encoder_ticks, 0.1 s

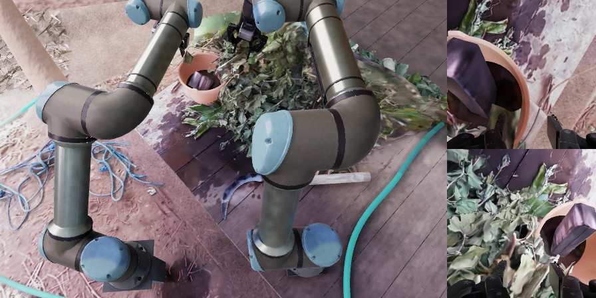R joints 89 -71 70 -94 -81 21, 655 -134 331, 9 18 -98, 34 92 19, 48. L joints 68 -46 42 -86 -95 1, 773 116 242, -3 -7 -100, 37 93 -7, 46. Camera -106 -32 1031, 47 -2 -88, -6 -100 -1
3065,1238,2847,973,1132,2287,48,2822,1527,2521,1064,969,2055,46

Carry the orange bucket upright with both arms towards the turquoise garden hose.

3088,1303,2842,924,1136,2313,46,2822,1528,2518,1065,968,2055,46
